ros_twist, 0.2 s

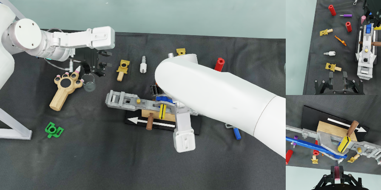R 561 18 152, 37 10 -92, -28 96 -1, 10. L 620 179 183, 32 -59 -74, -94 -9 -33, 21. Camera 141 45 955, 45 4 -89, 8 -100 0

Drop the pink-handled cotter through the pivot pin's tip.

right_twist: {linear: {x: 0.000, y: 0.001, z: -0.005}, angular: {x: 0.00, y: 0.00, z: 0.00}}
right_gripper: {position: 0.000}
left_twist: {linear: {x: 0.000, y: 0.000, z: 0.000}, angular: {x: 0.00, y: 0.00, z: 0.00}}
left_gripper: {position: 0.021}
